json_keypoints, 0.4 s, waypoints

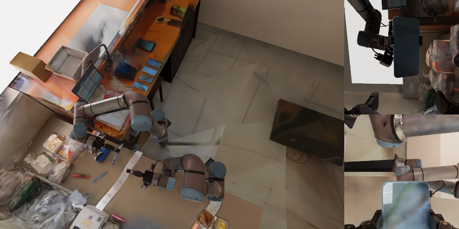R 392 -283 351, -36 86 -36, -13 34 93, 71. L 438 -143 348, 47 -88 9, 4 -8 -100, 88. Camera 296 129 1608, -26 -24 -93, -68 73 0
{"right": {"points": [435.2, -385.9, 394.6, 397.9, -298.3, 308.5, 386.2, -267.2, 393.7]}, "left": {"points": [381.4, -37.1, 337.2, 439.9, -146.8, 294.4, 435.5, -138.3, 401.5]}}

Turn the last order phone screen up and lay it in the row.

{"right": {"points": [318.2, -464.3, 370.5, 309.1, -422.1, 252.8, 299.1, -364.9, 296.4]}, "left": {"points": [375.9, -25.9, 336.5, 434.4, -135.6, 293.6, 430.0, -127.1, 400.8]}}
